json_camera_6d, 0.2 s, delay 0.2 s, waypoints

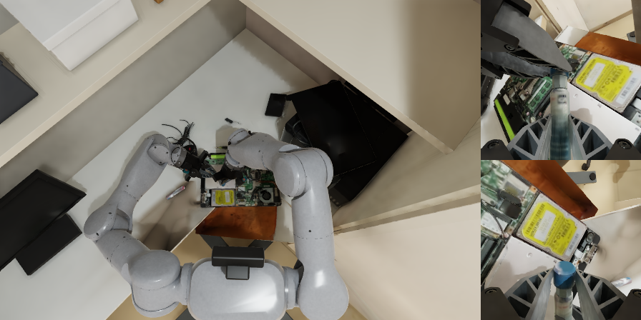R -67 89 1157, -33 55 77, -76 32 -56, 19. L -103 55 1183, 77 38 51, -58 75 31, 14. Camera 1232, 1 -31 -95
{"right": {"position": [-0.067, 0.089, 1.157], "rotation": [0.556, 0.770, -0.314, -0.762, 0.321, -0.562], "gripper": 0.019}, "left": {"position": [-0.103, 0.055, 1.183], "rotation": [0.264, 0.540, -0.799, -0.582, 0.750, 0.314], "gripper": 0.014}}

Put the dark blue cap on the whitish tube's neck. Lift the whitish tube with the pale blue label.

{"right": {"position": [-0.075, 0.084, 1.162], "rotation": [0.550, 0.769, -0.324, -0.769, 0.315, -0.556], "gripper": 0.052}, "left": {"position": [-0.103, 0.056, 1.184], "rotation": [0.265, 0.530, -0.805, -0.574, 0.758, 0.310], "gripper": 0.000}}
